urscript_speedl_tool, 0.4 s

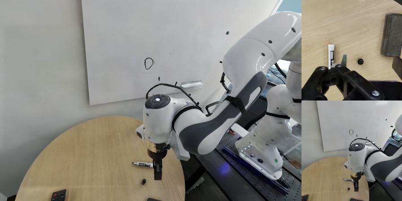R 139 509 273, 24 97 -1, -1 -1 -100, 75. Camera 671, 12 54 83, 98 -21 0

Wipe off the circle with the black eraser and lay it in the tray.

speedl(in_tool([-0.001, 0.148, 0.086, 0.00, 0.05, 0.02]), a=5)
rq_move(35)
